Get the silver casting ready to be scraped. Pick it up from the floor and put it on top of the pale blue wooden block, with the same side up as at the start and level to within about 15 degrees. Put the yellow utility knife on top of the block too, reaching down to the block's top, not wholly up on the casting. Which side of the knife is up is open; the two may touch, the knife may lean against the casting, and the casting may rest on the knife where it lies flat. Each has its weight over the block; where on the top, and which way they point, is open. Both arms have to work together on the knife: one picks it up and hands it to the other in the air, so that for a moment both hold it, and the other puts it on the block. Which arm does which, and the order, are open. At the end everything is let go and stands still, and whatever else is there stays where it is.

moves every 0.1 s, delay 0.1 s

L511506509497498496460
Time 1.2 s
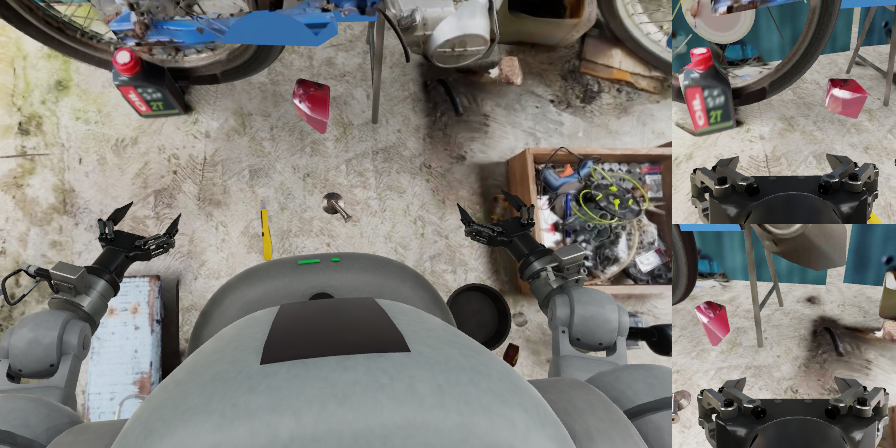C579 R582694301474556578595502530097e580626158 L422695295522557579597497475097e416614153

L522511518494496492460
L528511523494495491460
L517505515497497495474
L518505515497498494486
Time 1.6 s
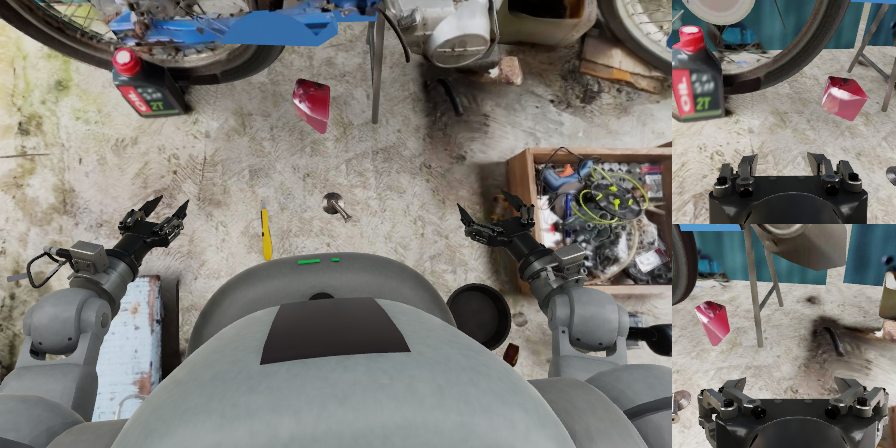C579 R582694301474556578595502530097e580626158 L429700300523561576597486481052e418622159

L522511518494496492494
L528512522493495491500
L517507513496497495500
L518507512496497495500e498511514
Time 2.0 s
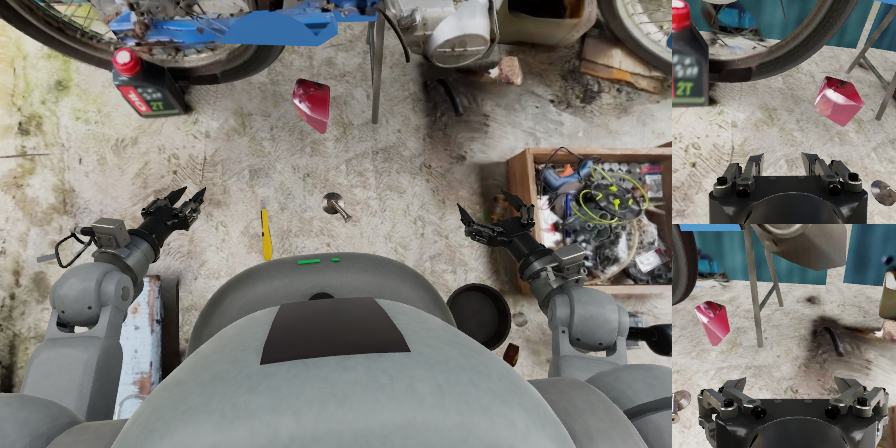C579 R582694301474556578595502530097e580626158 L438704307526565572596475488042e421631165

L525513514493495493500e500515519
L531512517493496492500
L531512515493495492500
L532513514492494492500e512518522
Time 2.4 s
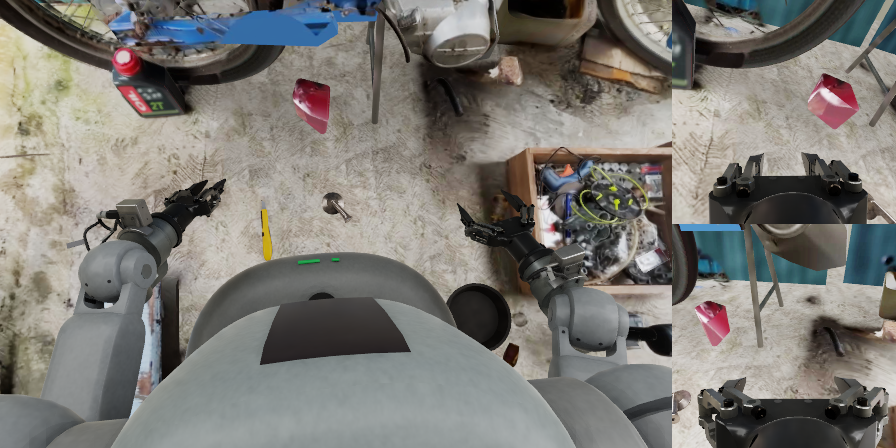C579 R582694301474556578595502530097e580626158 L448708312527569567594466497042e424637173

L533513513492494492500e508515523
L532513510492495494500
L534514507492495494500
L536513506492495494500e502511522
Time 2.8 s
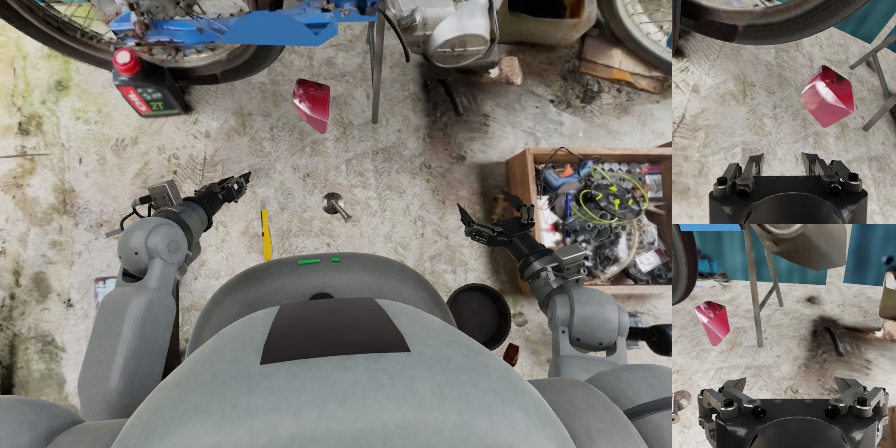C579 R582694301474556578595502530097e580626158 L460714316528574561589456511042e428644181

L521508504495497496500e493505516
L522507502495497497500
L525512500492495497500
L540512501491494495500e522512518
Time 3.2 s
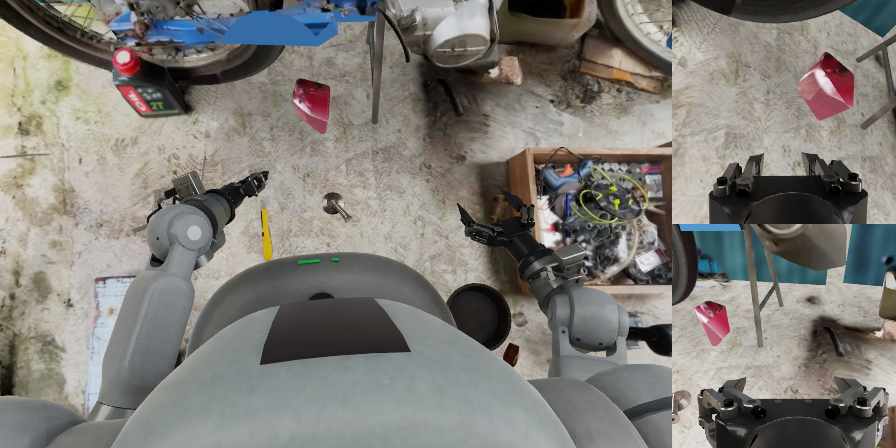C579 R582694301474556578595502530097e580626158 L470718317529578555586453521042e430647187

L522508501495496498500e502505514
L523507498495497498500
L526512494491495499500
L539511495490495497500e522508517
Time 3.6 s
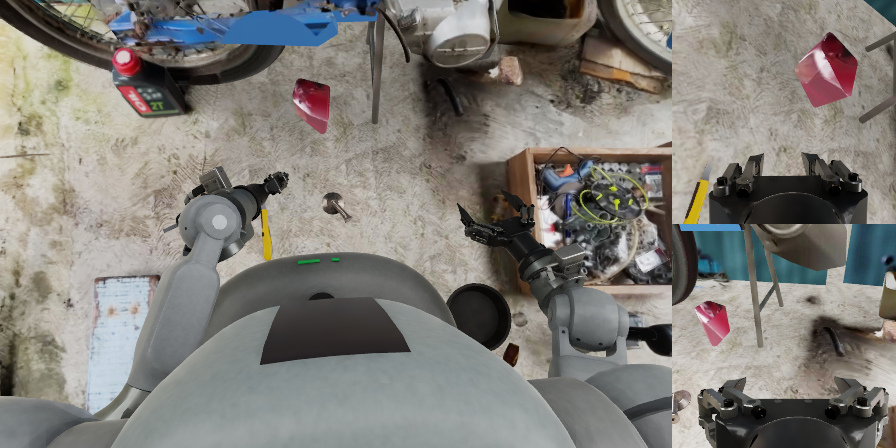C579 R582694301474556578595502530097e580626158 L481722317527583549582453533042e436650192

L524506498494497498500e498504515
L519507495494497501500
L524511490491495502500
L539510489490495499500e521505516
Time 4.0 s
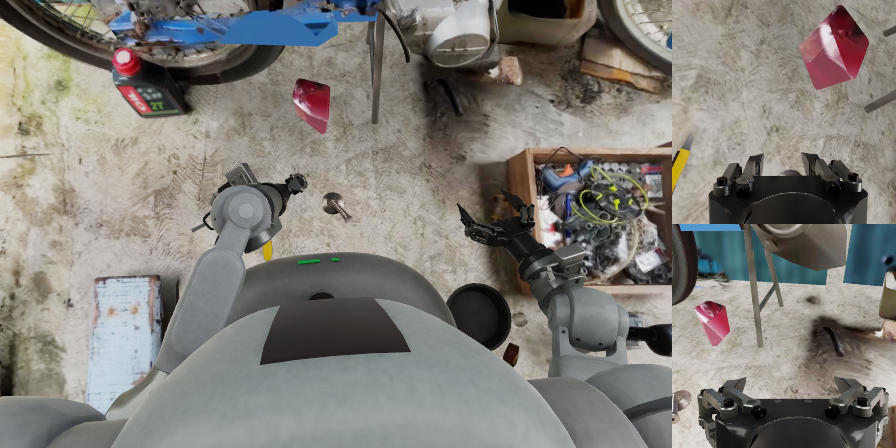C579 R582694301474556578595502530097e580626158 L491726314525588541579457544042e443652198

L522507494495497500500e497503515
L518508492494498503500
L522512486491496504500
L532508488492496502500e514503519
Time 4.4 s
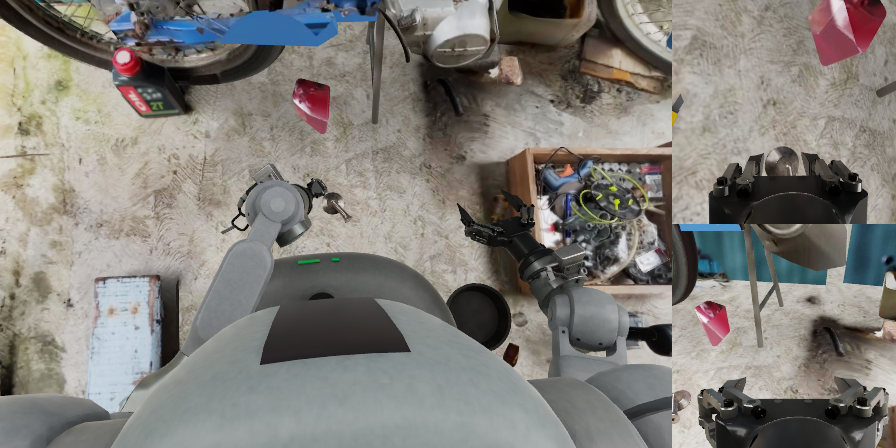C579 R582694301474556578595502530097e580626158 L501730310520592532577465553042e448654203

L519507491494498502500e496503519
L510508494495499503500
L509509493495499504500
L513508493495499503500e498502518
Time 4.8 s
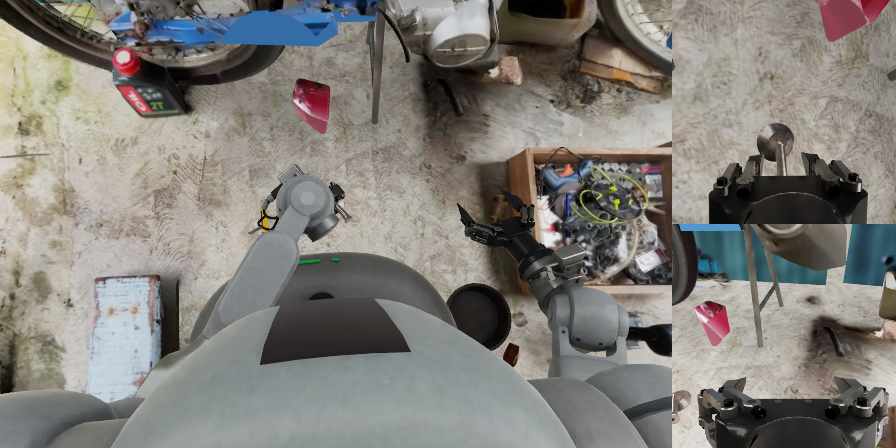C579 R582694301474556578595502530097e580626158 L509733306516596524576473559042e452655209

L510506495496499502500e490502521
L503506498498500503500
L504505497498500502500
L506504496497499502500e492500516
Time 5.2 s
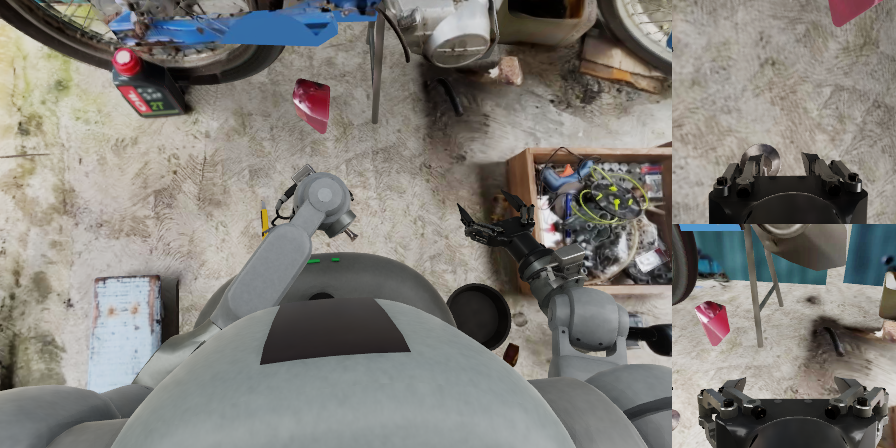C579 R582694301474556578595502530097e580626158 L512735304512597520576478561042e452655215

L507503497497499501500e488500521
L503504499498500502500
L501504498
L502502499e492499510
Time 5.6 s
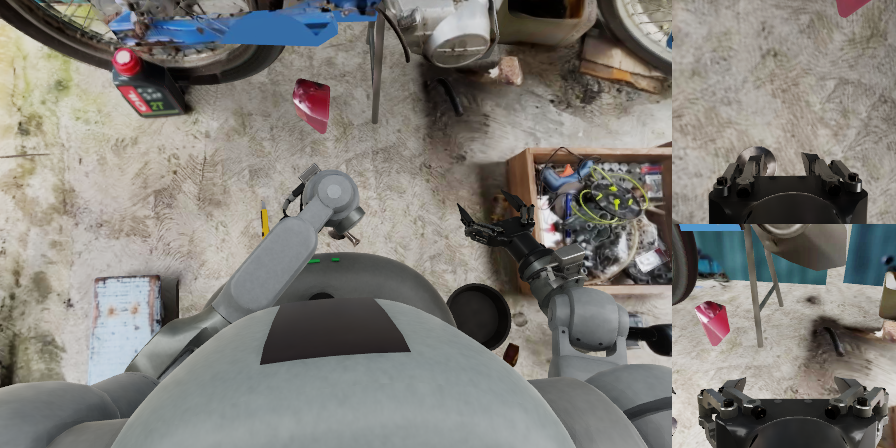C579 R582694301474556578595502530097e580626158 L514737302510598516575482563042e450655220

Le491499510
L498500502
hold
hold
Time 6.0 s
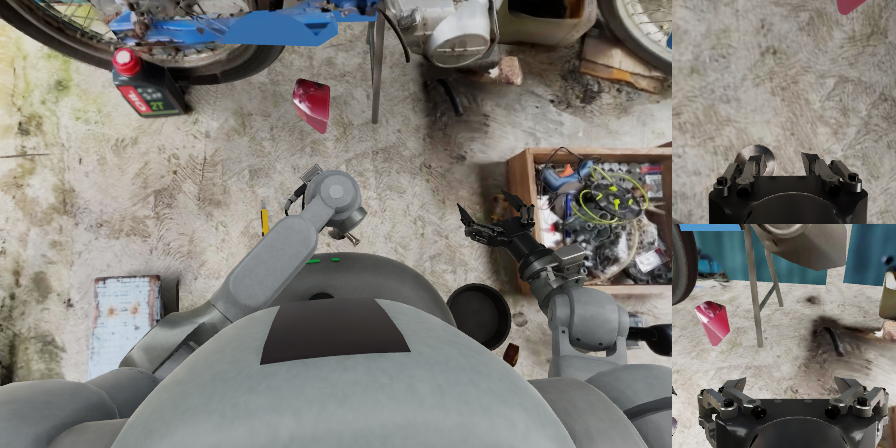C579 R582694301474556578595502530097e580626158 L515737302510598516575482563042e448655222

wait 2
L502502488492498501500
L504504477485495502500
L508503477483493502500e512498522
L506504476483493503500e506497527
L504510483490497503500
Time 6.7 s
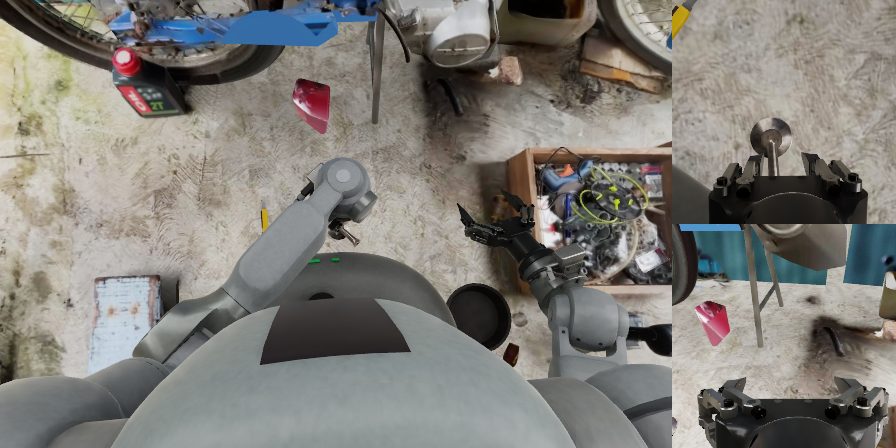C579 R582694301474556578595502530097e580626158 L517738293507600496570498571042e453655228

L508514487496499501500
L507512490e493499509
L505510494e488498512
L499511500
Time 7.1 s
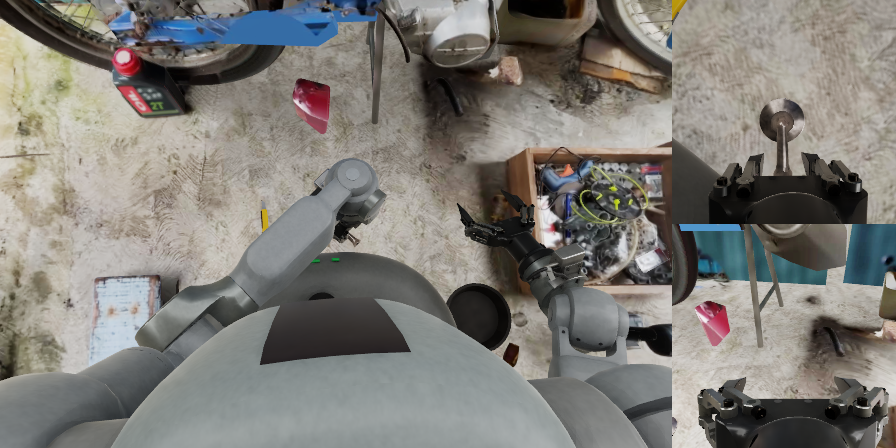C579 R582694301474556578595502530097e580626158 L519743288506599489568504573042e453654233

L500510498
L501507498e489497512
L501506499e486496516
L497507502
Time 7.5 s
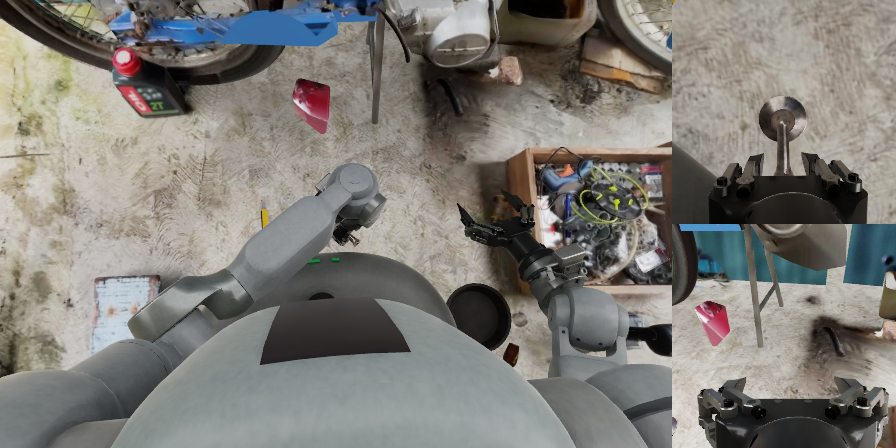C579 R582694301474556578595502530097e580626158 L520746287506599489568504573042e450653236

L499507500
L501507499e492496512
L502506499e489495517
L497503502
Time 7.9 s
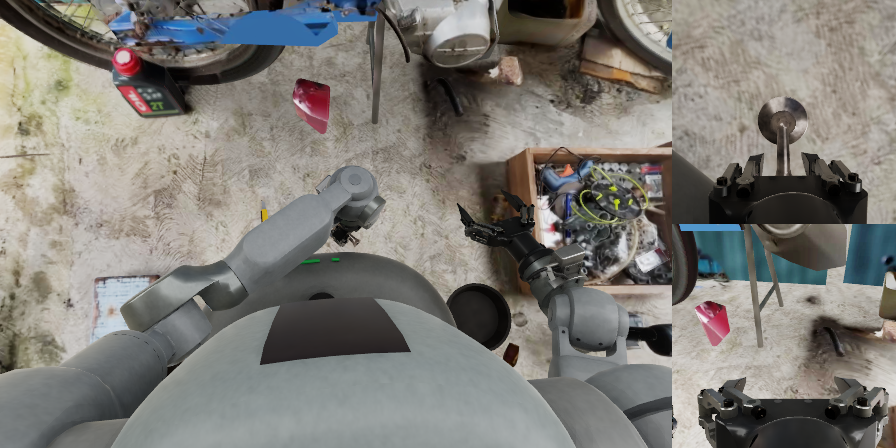C579 R582694301474556578595502530097e580626158 L520748287506599489568504573042e447652240

L498501501
hold
hold
L501500501500500499460
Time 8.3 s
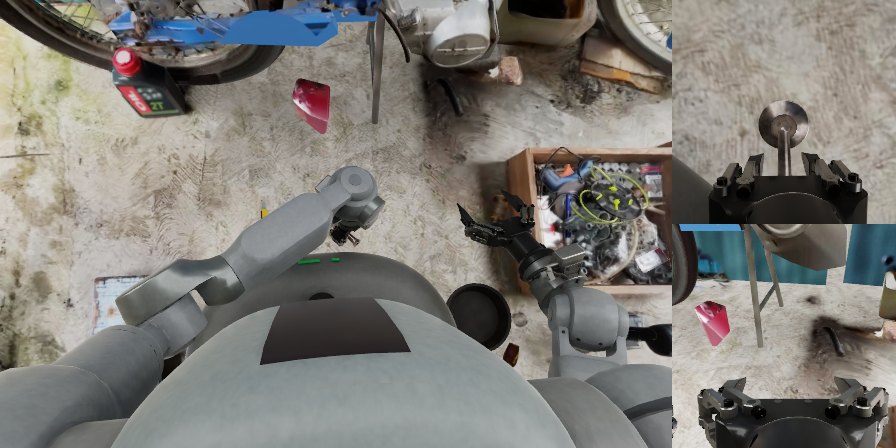C579 R582694301474556578595502530097e580626158 L519749287505599489569504573042e446651243

L500500501500500499460
L500500501500500500469
L500500501500500500483
L500500501500500500483
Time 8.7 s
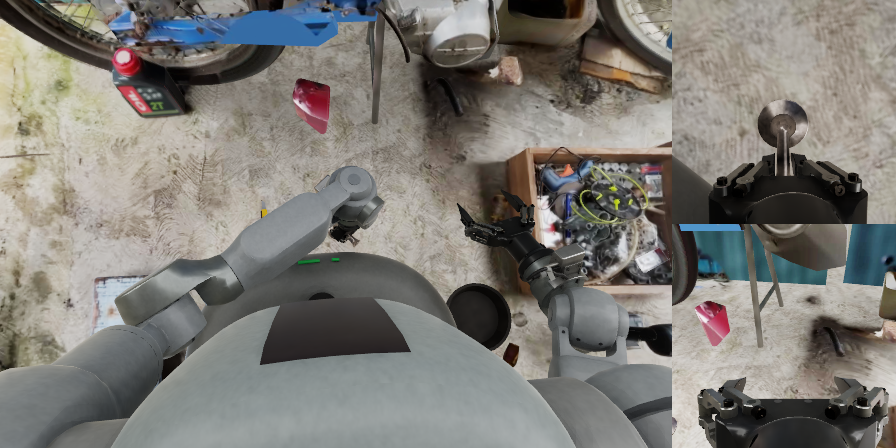C579 R582694301474556578595502530097e580626158 L519749287506599489569504572017e445651243

L500500500500500500483
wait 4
R500500500500500500460 L494487503500501500490
R500500500500500500460 L487474506501502500490
R500500500500500500460e514493499 L486469510501503499490
R500500500500500500475e518491499 L482474508501504498490e466489517
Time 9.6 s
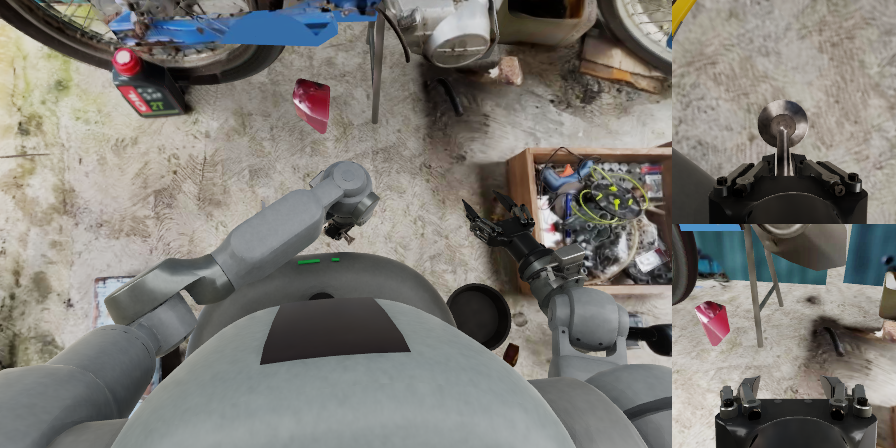C579 R582694302474556579595502530061e580625158 L515743288505599489570505571017e440650243

R499501498499499500486 L474479508502505498490e458485518
R499500499500499500495 L465483509503506500490
L483488504501504499490
R488505508497500504500e514503509 L483489501501504498490
